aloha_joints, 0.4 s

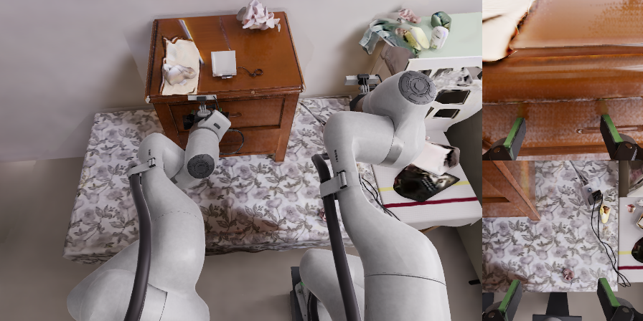R joints -14 -49 5 -140 10 112 -13, 383 -333 482, 38 2 -93, 7 -100 0, 90. L joints 40 -41 -64 -152 10 188 -49, 538 91 385, 89 5 -46, 6 -100 0, 91. Camera -104 -31 1187, 48 1 -87, -1 -100 -1
[0.704, -0.716, -1.114, -2.655, 0.174, 3.274, -0.856, 1.00, -0.236, -0.857, 0.091, -2.439, 0.171, 1.960, -0.234, 1.00]

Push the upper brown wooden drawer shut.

[0.707, -0.729, -1.112, -2.660, 0.174, 3.275, -0.854, 1.00, -0.236, -0.852, 0.091, -2.431, 0.170, 1.956, -0.234, 1.00]
